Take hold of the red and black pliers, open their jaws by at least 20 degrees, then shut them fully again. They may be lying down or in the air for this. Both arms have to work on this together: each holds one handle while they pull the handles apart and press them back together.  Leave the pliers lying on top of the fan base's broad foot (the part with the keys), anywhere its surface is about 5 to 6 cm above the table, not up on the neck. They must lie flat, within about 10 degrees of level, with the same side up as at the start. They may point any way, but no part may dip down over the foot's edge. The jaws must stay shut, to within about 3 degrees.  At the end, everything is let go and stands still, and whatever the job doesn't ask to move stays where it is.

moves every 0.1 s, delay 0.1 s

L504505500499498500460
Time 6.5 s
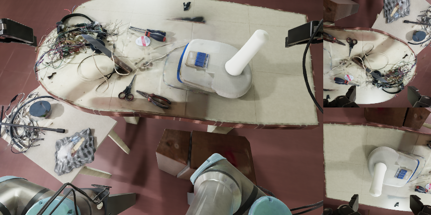C567 R578592330500588548400501497087 L415591329501588547400501501087

L509509500498497499460
L521521501496492498460
L531531501495488497490
L546547501492483496460
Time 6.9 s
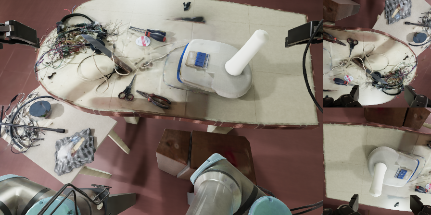C567 R578592330500588548400501497087 L418594330501589546400502497064

L558559501490478495460
L568569501488475494470
L574575501487472494473
L578579501487471494478
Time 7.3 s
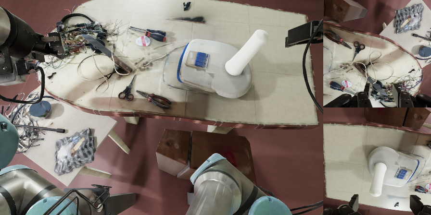C567 R578592330500588548400501497087 L433608330497593538403506478031

L579580501487470494490
L580581501487470494500
L581581500487470493500
L581582500486470493500
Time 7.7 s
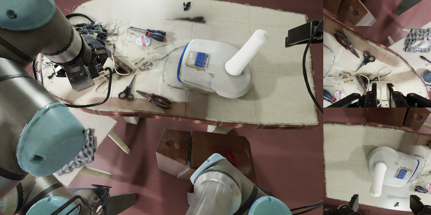C567 R578592330500588548400501497087 L451627331495596526411507454020

L581582500486470493500
L581582500486470493500
L581582500486470493500
L576581502487472494500
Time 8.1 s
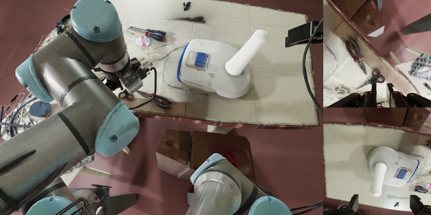C567 R578592330500588548400501497087 L471646331496599513426506433020

L571581504488473494500
L559579509490478495500
L548577513492482496500
L533568515495488497500
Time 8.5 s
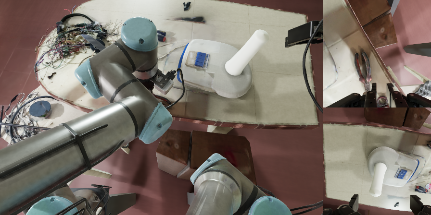C567 R578592330500588548400501497087 L485663332498600504440502420020

L522561517496492498500
L512547515498496499500
L506537512
L502524508
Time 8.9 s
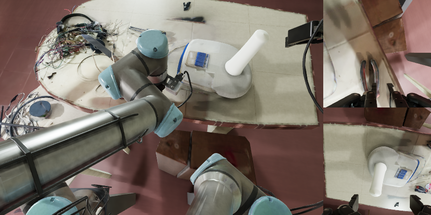C567 R578592330500588548400501497087 L492679336500600500447500415020

L501515505
L500508503
L500504502
L500502501
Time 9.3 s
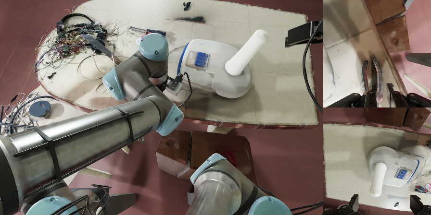C567 R578592330500588548400501497087 L492683337500600500447500415020

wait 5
L500503500
L499506501
L498514501500499500500
L497521501
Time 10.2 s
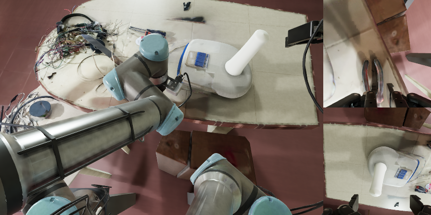C567 R578592330500588548400501497087 L492684338500600500447500415020

L497525500
L497526500
L498525500
L498524500
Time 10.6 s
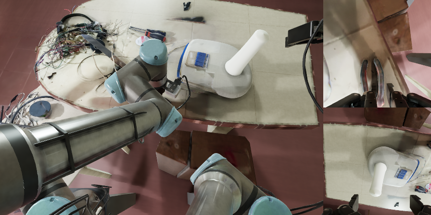C567 R578592330500588548400501497087 L492689338500600500448500415020

L499520500
L499516500
L499510499
L499506499
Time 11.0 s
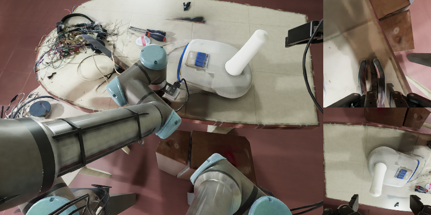C567 R578592330500588548400501497087 L491694338500600500448500415020

L499503499500499500479
L500502499500499500479
L500501500500499500479
hold
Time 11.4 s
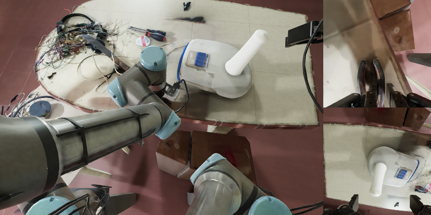C567 R578592330500588548400501497087 L491695338500600500448500414013

L500500500500500500486
L500500500500500500486
R495503500499500501460 L500498500500500500486
R491506501498500503460 L500496500
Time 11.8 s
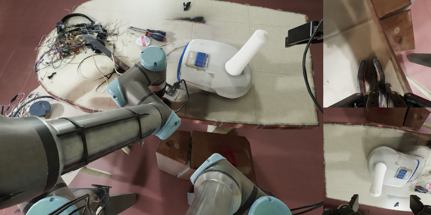C567 R578592330500588548400501497087 L491695338500600500449500414013

R479514502496500507460 L499488500
R468522503494500510490 L499481500500502499490
R452532504492499515460 L498473502502506496490
R439540506490499519470 L496469504504511493490
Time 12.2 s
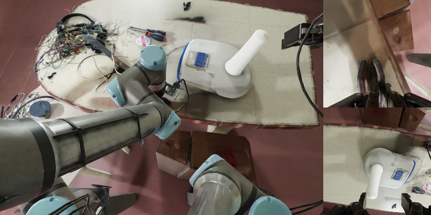C567 R573596331495589545400495497049 L491692338500600500448500415013

R428546507488499523484 L493469507506519488490
R421550507487499525486 L490472509508525484490
R418552507486499526491 L488474510510530481490
R416554507486498526500 L487476511512533479490
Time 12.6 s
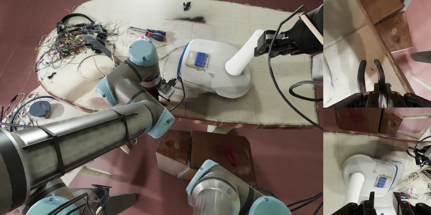C567 R556607333477590536403476498033 L489686339511599503436510424013

R415554507485498527500 L486476512512535478490
R414554507485498527500 L486477512513536477490
R414554507485499527500 L485477512513536476490
R414554507485499527500 L485477512513536476490
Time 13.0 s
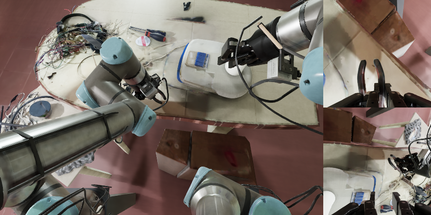C567 R535620335457587525411455500033 L486681342531595506421529447013

R415554506486499525500 L485476511513536476490
R417553506487499524500 L485477511513536476490
R420553506488499521500 L485477511513536476490
R424553506490499518500 L485476512514536476490
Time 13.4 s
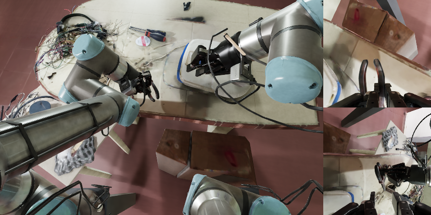C567 R515632337439578515422438506033 L482676344550586503417549475013

R430553506492499513500 L486477511513534478490
R436553506495499509500 L486479510512532479490
R445548505497500506500 L489483509510526483490
R453543504498500503500 L491486507508520486490
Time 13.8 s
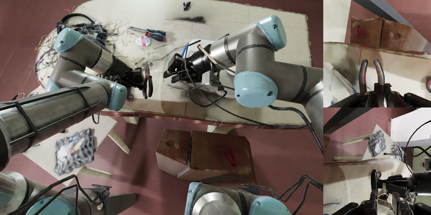C567 R501643338432572510428431509033 L479671346563577496423564501013

R464534503 L494490505505513491490
R473526502 L496493504503508494490
R482517501 L498496503502504497490
R489510501 L499497502501502498490
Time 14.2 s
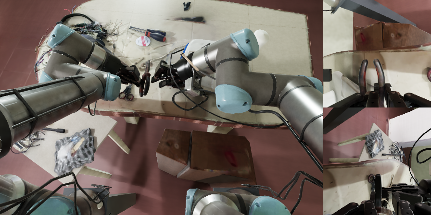C567 R491653339430571510430430510033 L478669347570571490430570514013

R494506500 L500498501
R497503500 L500498501
hold
hold
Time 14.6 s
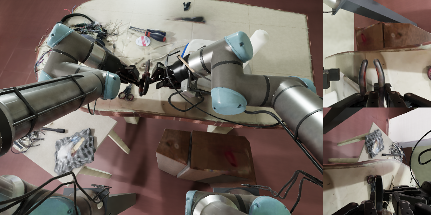C567 R490654339430571510430430510033 L478669347570571490431571515013

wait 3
R498504500
R495507500
R488516500
R483524501
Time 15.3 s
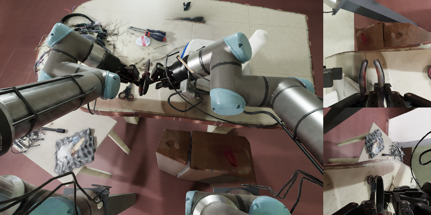C567 R489655339430571509430430510033 L478668348570570490431571515013

R479527501
R478528501
R481522501
R485517501
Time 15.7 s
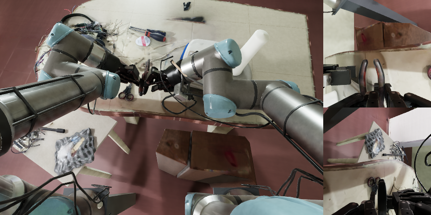C567 R484662340430571509430430510033 L477668348570571490431571515013

R490511501
R495507501
R498504500500500500467
R499502500500500500467
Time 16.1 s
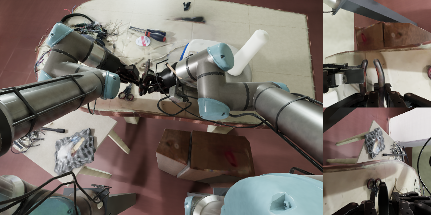C567 R481664340430571509430430510033 L478668348570571490431571515013

R500501500500500500467
hold
R500500500500500500476
R500499500500500500482
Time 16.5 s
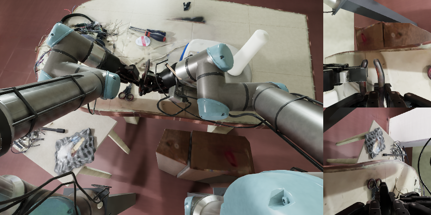C567 R481665340430571509430430510018 L477668348570571490431571515013

R500499500500500500482
R502498500498498501482 L499501501502502500490
R503496500496496501490 L498502501504504500490
R506494501493492501490 L497504502507508499490
R508492501490490502490 L495506504510510499490
R510490502489488502490 L494507505512512499490
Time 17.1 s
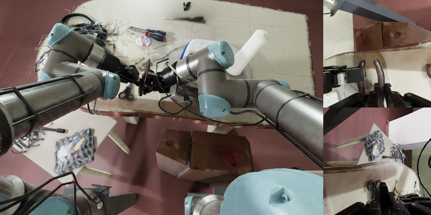C567 R482664340429571504430429510018 L477669348570571490432570521013

R511489503487487502490 L494507505513513498490
R510489503488488502490 L494507505512512498490
R509490503489489502490 L495506505511511498490
R507493503492492501490 L496504504508508499490
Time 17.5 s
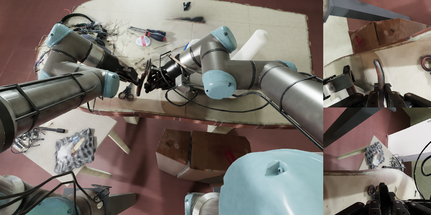C567 R484662340429569491430429510018 L476670349570571490435569533013

R505495502495494501490 L497503503505505499490
R503497502498497500490 L498502502503503500490
R502498501 L499502501
hold
